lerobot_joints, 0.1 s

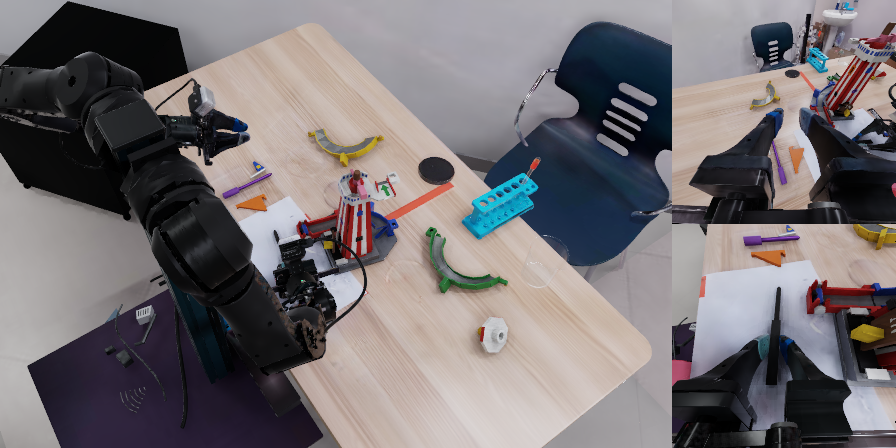R joints 16 25 -68 54 6 24 19, 195 14 15, 18 82 -55, 97 -22 -2, 12. L joints 51 -53 -2 107 -39 -2 -23, 236 215 202, 90 -34 -27, -35 -94 0, 20. Camera -98 -572 1094, 33 47 -82, 83 -56 1
{"right_j1.pos": 16.4, "right_j2.pos": 24.5, "right_j3.pos": -68.2, "right_j4.pos": 54.2, "right_j5.pos": 6.4, "right_j6.pos": 24.3, "right_j7.pos": 19.4, "right_grip.pos": 12, "left_j1.pos": 50.9, "left_j2.pos": -52.8, "left_j3.pos": -1.9, "left_j4.pos": 107.3, "left_j5.pos": -39.0, "left_j6.pos": -2.3, "left_j7.pos": -23.0, "left_grip.pos": 21}

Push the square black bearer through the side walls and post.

{"right_j1.pos": 15.8, "right_j2.pos": 26.7, "right_j3.pos": -67.5, "right_j4.pos": 58.8, "right_j5.pos": 8.1, "right_j6.pos": 24.6, "right_j7.pos": 16.5, "right_grip.pos": 0, "left_j1.pos": 50.9, "left_j2.pos": -52.8, "left_j3.pos": -1.9, "left_j4.pos": 107.3, "left_j5.pos": -39.0, "left_j6.pos": -2.3, "left_j7.pos": -23.0, "left_grip.pos": 22}
